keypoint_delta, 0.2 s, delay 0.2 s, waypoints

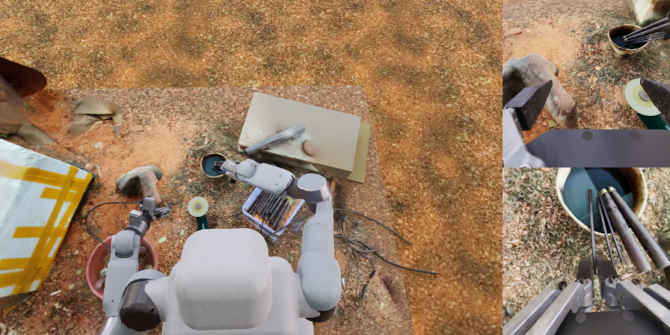R -80 1473 583, -29 91 30, 42 -16 89, 6. L -376 1340 422, 20 60 78, 97 1 -25, 101. Camera 1569, 1 92 39, 100 -1 0

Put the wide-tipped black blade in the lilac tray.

R519458477474483522470485510
